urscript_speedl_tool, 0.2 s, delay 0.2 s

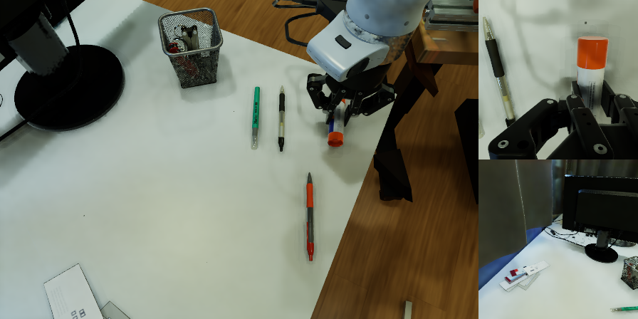R 171 516 349, -1 100 -2, 98 1 -17, 26. Camera 544, 0 89 46, 100 0 0

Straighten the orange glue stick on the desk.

speedl(in_tool([0.007, -0.001, 0.048, 0.00, 0.00, -0.07]), a=5)
rq_move(254)
